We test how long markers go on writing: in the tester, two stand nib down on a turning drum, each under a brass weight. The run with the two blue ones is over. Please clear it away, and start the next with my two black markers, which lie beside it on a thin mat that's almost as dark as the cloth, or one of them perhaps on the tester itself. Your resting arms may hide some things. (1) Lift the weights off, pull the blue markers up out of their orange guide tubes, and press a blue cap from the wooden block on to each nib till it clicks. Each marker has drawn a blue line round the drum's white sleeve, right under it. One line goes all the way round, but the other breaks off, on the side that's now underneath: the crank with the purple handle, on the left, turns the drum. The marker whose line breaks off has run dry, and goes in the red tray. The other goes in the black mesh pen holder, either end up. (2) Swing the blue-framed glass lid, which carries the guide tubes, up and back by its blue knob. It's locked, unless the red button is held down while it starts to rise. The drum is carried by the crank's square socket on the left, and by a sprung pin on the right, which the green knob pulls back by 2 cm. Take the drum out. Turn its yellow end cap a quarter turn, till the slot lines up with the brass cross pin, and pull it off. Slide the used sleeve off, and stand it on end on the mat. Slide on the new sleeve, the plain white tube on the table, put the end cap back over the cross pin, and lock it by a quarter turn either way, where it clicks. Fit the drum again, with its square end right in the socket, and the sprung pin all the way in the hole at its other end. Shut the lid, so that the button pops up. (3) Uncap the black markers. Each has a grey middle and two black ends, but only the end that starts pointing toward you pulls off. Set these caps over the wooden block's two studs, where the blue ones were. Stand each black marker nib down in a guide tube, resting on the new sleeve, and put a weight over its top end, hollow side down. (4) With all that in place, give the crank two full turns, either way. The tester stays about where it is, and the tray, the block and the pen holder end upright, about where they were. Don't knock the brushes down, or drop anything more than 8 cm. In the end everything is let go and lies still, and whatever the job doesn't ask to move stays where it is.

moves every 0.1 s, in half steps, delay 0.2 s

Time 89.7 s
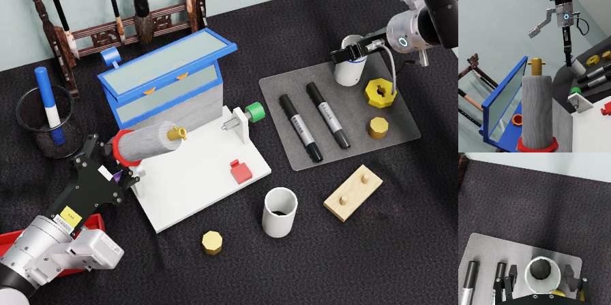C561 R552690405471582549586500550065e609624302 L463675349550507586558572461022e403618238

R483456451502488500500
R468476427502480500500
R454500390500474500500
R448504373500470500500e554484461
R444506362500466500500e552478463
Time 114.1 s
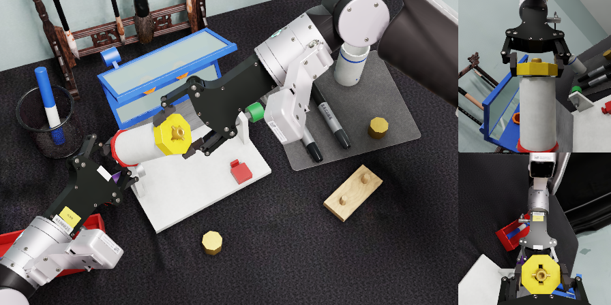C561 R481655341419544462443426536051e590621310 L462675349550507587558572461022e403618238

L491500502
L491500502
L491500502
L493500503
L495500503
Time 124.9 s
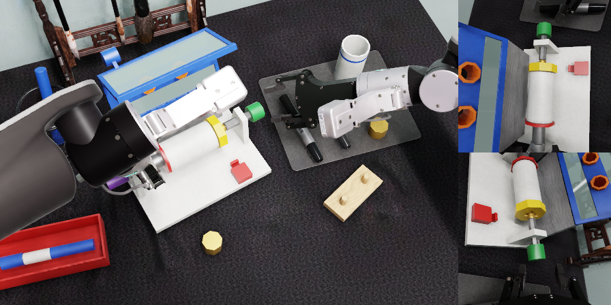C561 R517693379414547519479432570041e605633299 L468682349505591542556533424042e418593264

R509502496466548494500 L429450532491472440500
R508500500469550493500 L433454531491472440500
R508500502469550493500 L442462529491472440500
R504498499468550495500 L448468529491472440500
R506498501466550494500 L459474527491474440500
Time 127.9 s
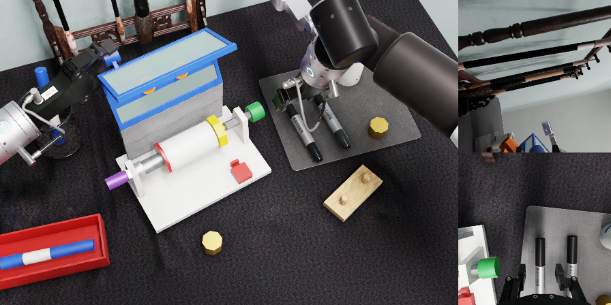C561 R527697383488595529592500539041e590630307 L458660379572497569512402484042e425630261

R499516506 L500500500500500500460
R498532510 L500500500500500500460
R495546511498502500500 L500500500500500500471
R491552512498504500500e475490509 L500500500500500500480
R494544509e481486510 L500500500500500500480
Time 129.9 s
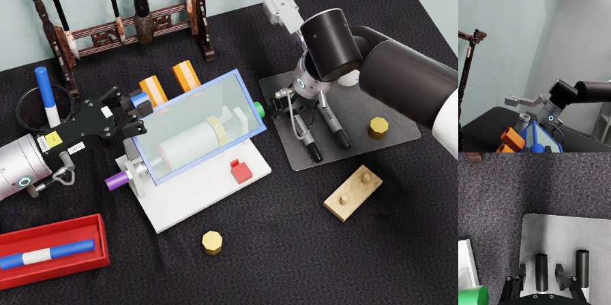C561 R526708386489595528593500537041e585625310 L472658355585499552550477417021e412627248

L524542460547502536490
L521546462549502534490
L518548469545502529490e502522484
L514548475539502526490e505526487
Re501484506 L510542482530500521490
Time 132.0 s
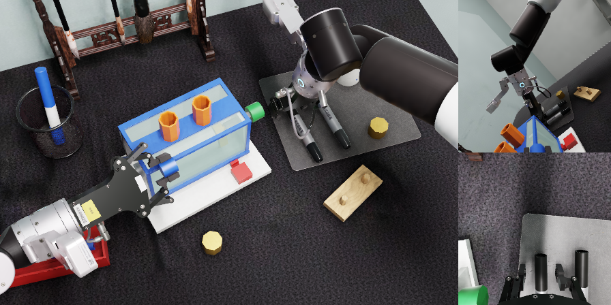C561 R526708386489595528593500537035e585622311 L480677343584504554538567436022e411633242

R500500500500500500483 L500496500500500500505
R500500500500500500484 L484498488
R500500500500500500484 L466498480
R504480493 L464498471494498490500
R505458487 L475496467490496483500
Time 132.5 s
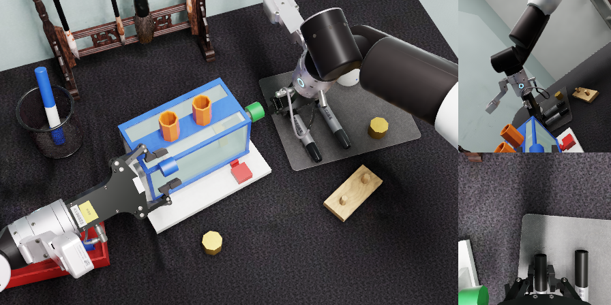C561 R526708386489595528593500537017e586621311 L478677341584505554537567435040e410632241

R501434480504504509490 L500492463481494467500
R494424474508510518490e575476489 L521484464474492453500
R488434464515522532490e593492473 L536486459472492446500e503532460
R481446460519528543490 L537484457470492444500e505536454
R477460447517530549490 L534482459469490441500
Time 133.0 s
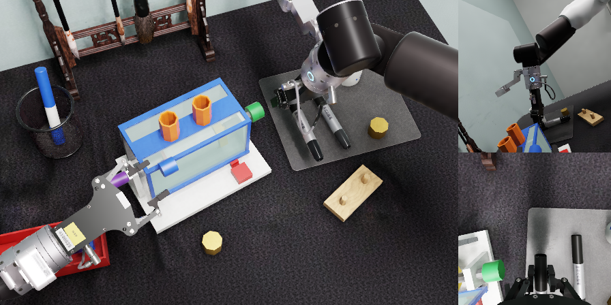C561 R525695382482592534595508530017e597619309 L476672334580489559558543430040e408633234

R476464443517532551490 L534482461468490443500
R475462441518534554490 L533484463468490443500
R477464441519534552490 L533486467469490441500
R475466439519532552490 L530488470469490441500e522540460
R473466440517532551490 L531488474471490442500e526544459
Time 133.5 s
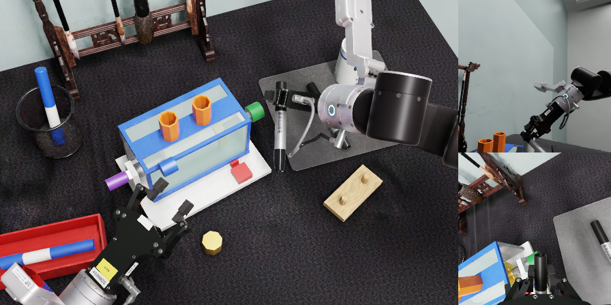C561 R519680373458568560588547507017e616624297 L483666327561470573574488433040e409640225

R473468440517532551490 L523490483471490440500
R469466439518532554490e485572459 L522492487471490440500
R467470439517530551490e470580462 L519492490471490442500
R469476441513528550490 L518494494471490442500e538542462
R473478450511524542490 L512496501471490440500e545544459
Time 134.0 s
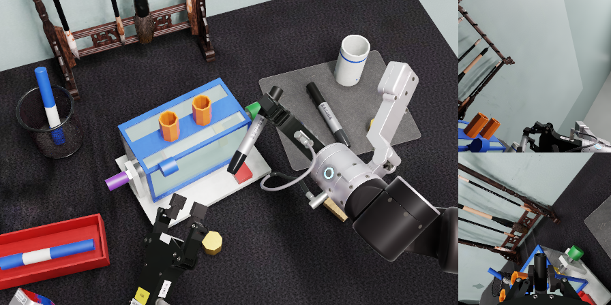C561 R513667362457532585557582498017e618636287 L487664323535466587559436451040e415649218

R477486458508520535490 L507500504470488437500
R484492472507514524490e461562450 L506500508471488440500
R489500479503508515490e470556444 L506502510471488442500
R499510487498506508490 L506502510472490444500
R499510494 L506500510474490445500e552532469
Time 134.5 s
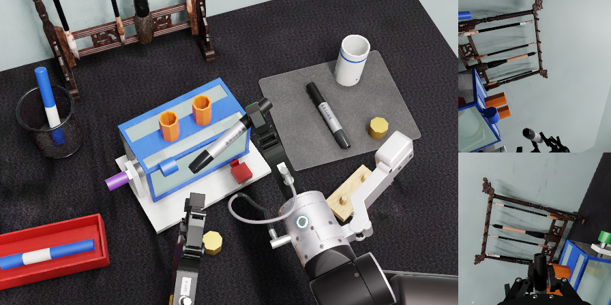C561 R508660353467509594528596500017e608652280 L488665325510480597519404478040e424658211

R500506498 L504498509478490454500e550528471
Re494522464 L501500506481492460500
R500504498e492526455 L501500504488494473500
R503512495 L501498502492496482500
L502502500496498491500
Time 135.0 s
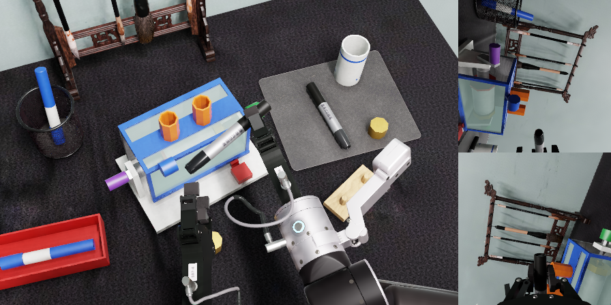C561 R508660353468508594526597500017e606656274 L488665327497499600479402498040e434664206

hold
hold
hold
hold
hold
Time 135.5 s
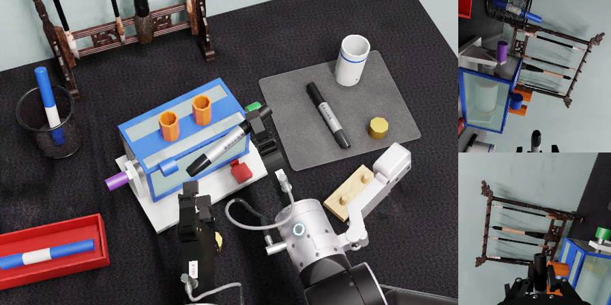C561 R508661352468509594526597499017e605658271 L488665327496501600474404500040e436665205

hold
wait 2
L500500516
L498498533
L497496547500502500500
L498496551
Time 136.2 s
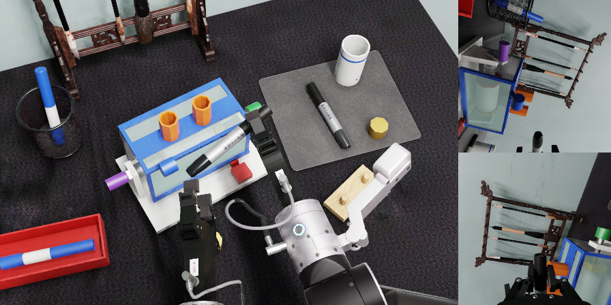C561 R508661352468509594526597499017e605658270 L489666329496502600473404501040e437665206

L499496541501502502500
L499496529
L499498514e510504502
L501498506e509504496
hold
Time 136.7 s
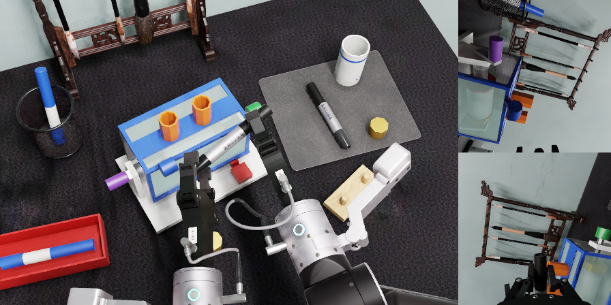C561 R508661352468509594526597499017e605658270 L488665338498501600474403501040e438666213

hold
hold
hold
L500500500500500500460
L500500500500500500460
L500500500500500500473
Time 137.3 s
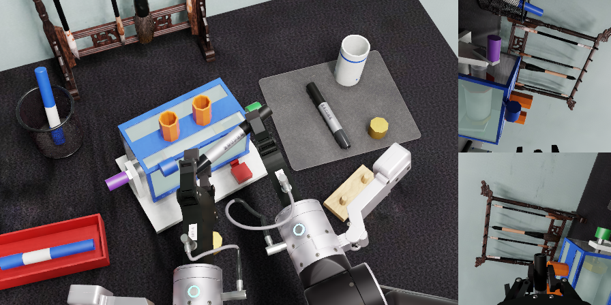C561 R508661352468509594526597499017e605658270 L488665339498501600474403501034e439666212

L500500500500500500484
L500500500500500500484
L500500500500500500484
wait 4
L486504490
L474508479
L460512470
R508498508e495512476 L452514468500500502490
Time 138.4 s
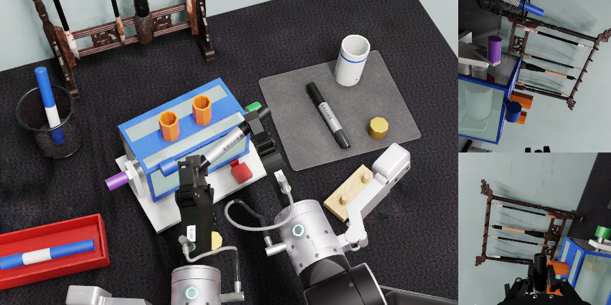C561 R507661351467510594526597499017e605658270 L488665338498501600474404501017e438666211

R505498505e494514472 L463516475501506515490
R500506498 L478516480500512525490e458474478
R489494502508498492490 L489518487501520541490e447464491
R481482504517496481490 L492522490502526552490
R465468510528494468490 L491524494503528556490
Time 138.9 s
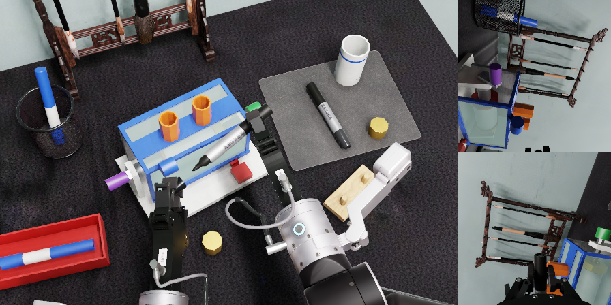C561 R508661352469509595527596500017e604660268 L480669332505501600486401502017e428660204

R454456514538494460490e471504520 L491526494501528558490
R447452514542492454490e468502521 L493524494501528558490
R449456515542494454490 L491522494503528558490
R451454517544494455490 L491522494503528558490
R449456517542494452490 L491524494503528558490
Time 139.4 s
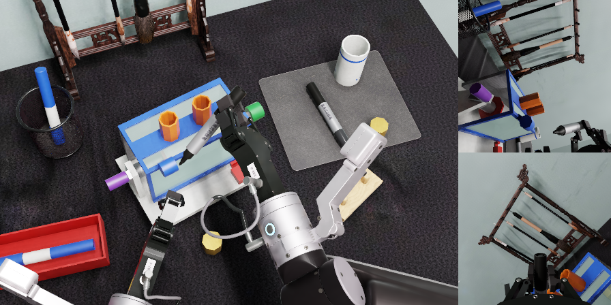C561 R499652354464492593555579529017e600659274 L480675329528508596536407497017e414648207

R451454517542494452490 L491522496503530556490
R451452517544494453490 L489522495501528556490
R457456517541496456490 L487522495503528556490
R459458515538496460490 L491520494503528556490
R466470513531496466490 L491520496503528556490
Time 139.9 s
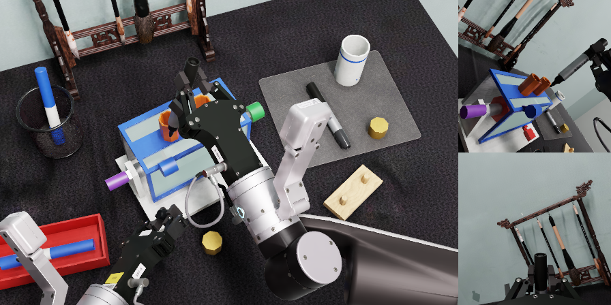C561 R486641357451475583576535555017e596654284 L479682327545525586574436480017e405637210

R473480512525498473490 L493516496503528556490
R481510510516500483490 L493516496504526552490
R488532507511500490490 L495514497503526550490
R493554503503500495490 L497512497502522542490
R496564501e483528475 L496506499502518533490e500498510
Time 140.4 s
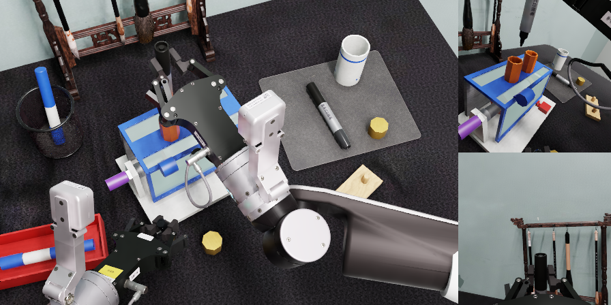C561 R479637359442469575578504562017e595650290 L478688325547547574588479458017e402631214

R496578499e480532471 L499506498501512523490
R500582502 L504500499501508513490
R500578502 L504500499501504506490
R496574499 L504498499
R497558497 L502498499
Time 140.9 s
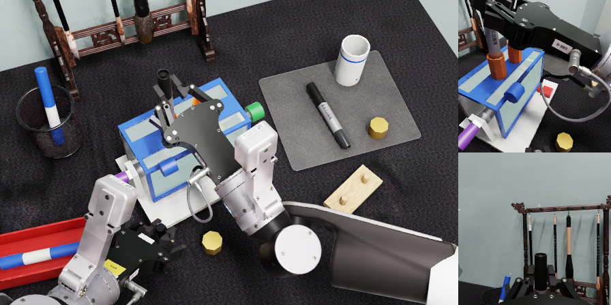C561 R478652359441468574578502563017e591654287 L477691325543557570585500448017e402630217

R499546498
R498526500
R498516500
R498508500
R498508500
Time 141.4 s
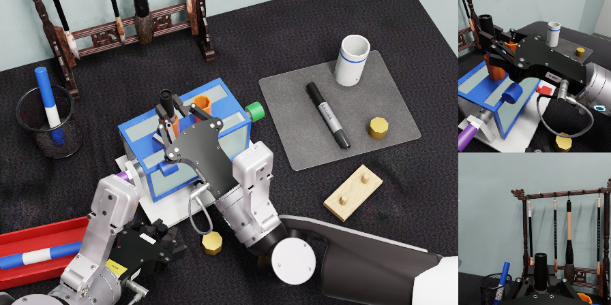C561 R478661359441469575578502563017e588656285 L477691325543557569585500447017e402630217

R498508500
R500506500
hold
hold
hold
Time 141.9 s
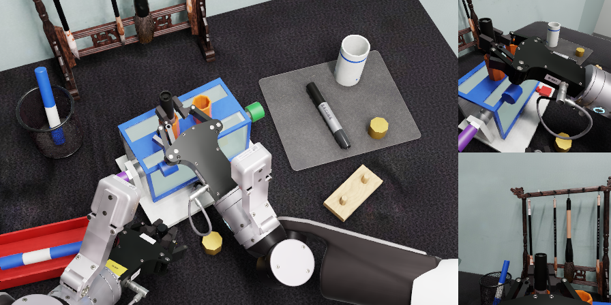C561 R478662359441470575578502562017e588656284 L477691325543557569585500447017e402630217

hold
R500500500500500500524
R500500500500500500524
R500500500500500500520
R500500500500500500505
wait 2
